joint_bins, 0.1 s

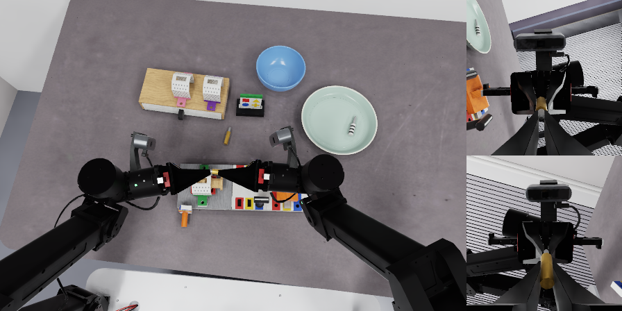R joints 30 107 47 67 -62 81, 291 35 187, -3 100 7, 25 7 -97, 10. L joints -15 86 28 58 60 -75, 287 73 189, 26 -96 0, -25 -7 97, 5. Camera 144 5 763, 31 3 -95, 9 -100 0

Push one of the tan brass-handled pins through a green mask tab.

128 128 128 128 129 128 0 128 128 128 128 128 128 49
